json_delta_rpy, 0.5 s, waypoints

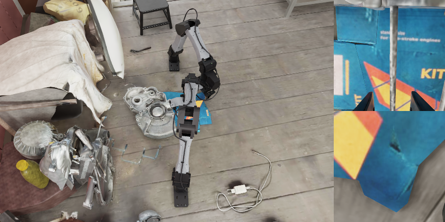R -165 -128 44, -1 0 -100, 50 -87 -1, 98. L -52 15 72, 7 2 -100, 18 -98 -1, 33. Camera 72 773 1296, -1 -52 -85, -100 2 0

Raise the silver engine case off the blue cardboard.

{"right": {"position": {"x": 0.3, "y": 1.5, "z": -32.4}, "rotation": {"roll": -0.5, "pitch": -0.3, "yaw": 0.0}}, "left": {"position": {"x": 0.6, "y": -0.9, "z": -36.3}, "rotation": {"roll": 0.7, "pitch": -0.1, "yaw": -0.9}}}
